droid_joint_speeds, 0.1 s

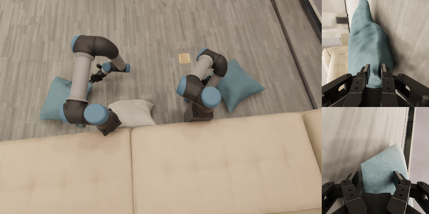R joints -299 24 98 -275 -113 -79, 359 -560 76, 40 -82 -41, 18 -37 91, 62. L joints -134 -9 87 -112 -39 -60, 496 540 105, -32 88 -35, 9 -34 -93, 21. Camera -294 10 1534, 30 -5 -95, -15 -99 0

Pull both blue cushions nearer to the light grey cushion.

[0.27, -0.08, -0.03, 0.23, -0.30, 0.19, 0.64, -0.07, 0.01, -0.09, 0.13, -0.06, -0.06, 1.00]
